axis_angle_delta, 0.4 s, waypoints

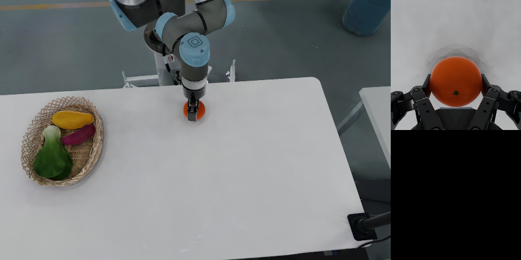R 328 238 25, 1 1 -100, -96 -28 -1, 73. Camera 801 438 864, -43 -18 -89, -38 92 0

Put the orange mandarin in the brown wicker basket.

position: -0.1 -0.1 0.9; gripper: 3.4
